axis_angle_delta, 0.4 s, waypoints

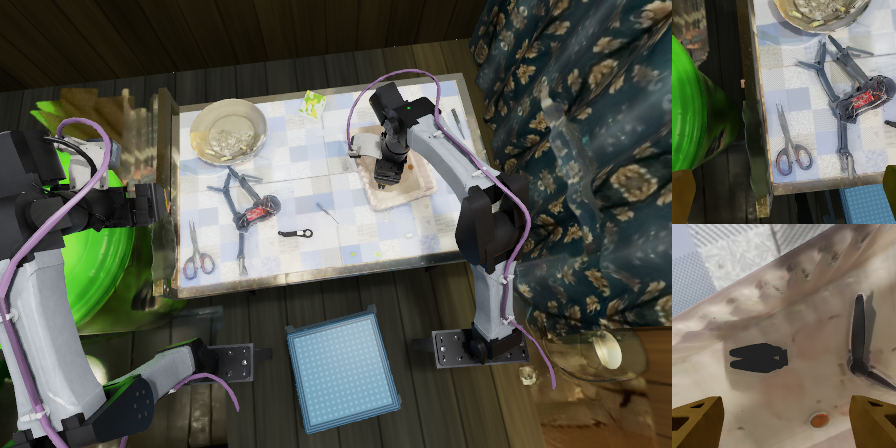R 439 -134 72, 13 8 -99, 97 -23 11, 61. L 282 351 315, 48 0 -88, -2 -100 -2, 93. Camera 32 5 876, 31 -1 -95, -6 -100 -1

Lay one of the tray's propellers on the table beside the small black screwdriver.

right position: -0.7 0.3 -1.6; rotation: -0.53 0.68 0.51 5.3; gripper: 6.0
